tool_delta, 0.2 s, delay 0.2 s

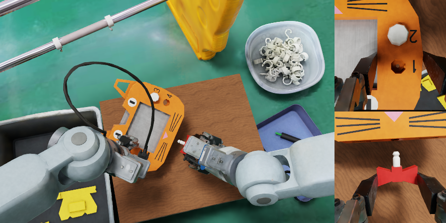R 59 973 271, -41 80 44, 40 -28 87, 49. L -88 945 235, 21 95 22, -39 29 -87, 55. Camera 1193, 0 94 35, 100 0 0

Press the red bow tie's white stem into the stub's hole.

R510500501499500500486 L500500500500500500486
